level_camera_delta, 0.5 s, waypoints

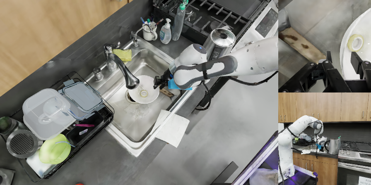R 116 909 491, -43 90 -7, -89 -44 -16, 40. Camera 977, 1 89 45, 100 -1 0

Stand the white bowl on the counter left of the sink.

R500500500500500500460
